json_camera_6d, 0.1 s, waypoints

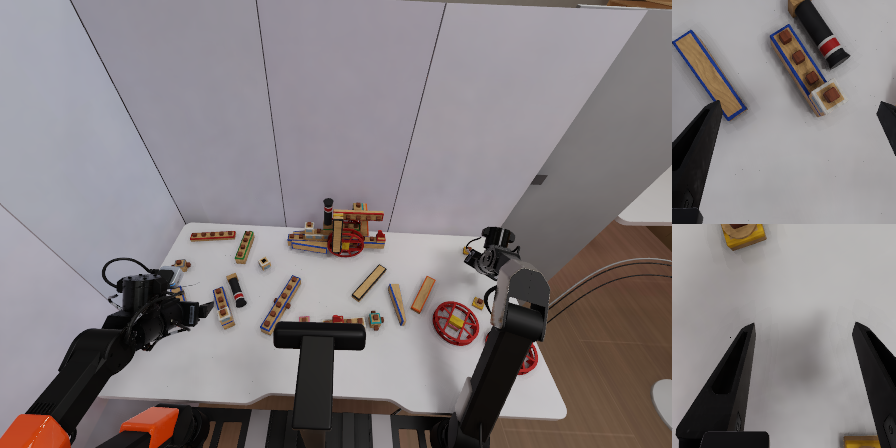R 480 141 933, 28 19 94, 78 52 -34, 59. L -354 192 678, 1 0 100, 100 7 -1, 97. Camera 808, 4 -69 -72
{"right": {"position": [0.480, 0.141, 0.933], "rotation": [0.556, -0.831, 0.005, 0.782, 0.521, -0.343], "gripper": 0.059}, "left": {"position": [-0.354, 0.192, 0.678], "rotation": [0.066, -0.998, 0.004, 0.998, 0.066, -0.008], "gripper": 0.097}}

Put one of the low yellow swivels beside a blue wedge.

{"right": {"position": [0.482, 0.111, 0.968], "rotation": [0.374, -0.927, -0.021, 0.894, 0.366, -0.256], "gripper": 0.060}, "left": {"position": [-0.353, 0.192, 0.678], "rotation": [0.063, -0.998, 0.003, 0.998, 0.063, -0.008], "gripper": 0.097}}
